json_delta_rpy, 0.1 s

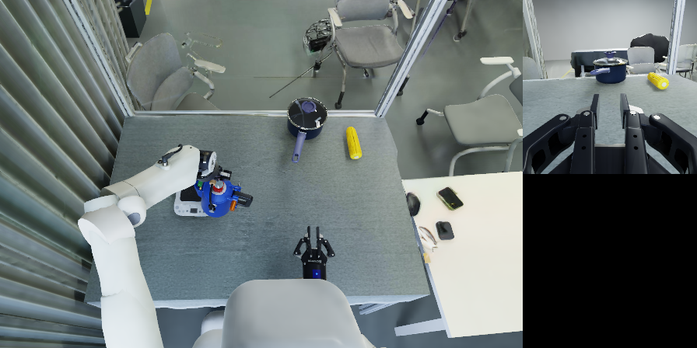R 410 -186 132, 100 -7 7, -6 -100 -4, 27. L 536 134 292, 29 -8 -95, 25 97 -1, 20. Camera 45 15 1211, 48 -3 -88, -3 -100 1

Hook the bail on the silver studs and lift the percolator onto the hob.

{"left": {"position": {"x": 9.2, "y": 9.8, "z": -1.1}, "rotation": {"roll": 2.1, "pitch": -0.5, "yaw": -2.0}, "grip": 0.00}}
